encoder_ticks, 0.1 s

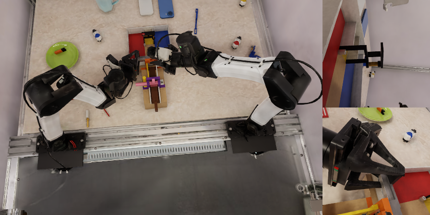R joints 48 95 55 11 -19 -26, 274 -11 145, 30 83 -47, 95 -21 23, 17. L joints -56 114 38 67 -28 -98, 325 59 97, 88 -46 -14, 16 0 99, 42. Camera -143 -11 912, 28 -2 -96, -8 -100 0
2598,3134,2671,2170,1830,1751,17,1411,3347,2477,2814,1726,932,42

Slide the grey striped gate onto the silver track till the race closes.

2598,3134,2671,2170,1830,1751,17,1411,3347,2477,2814,1726,932,33
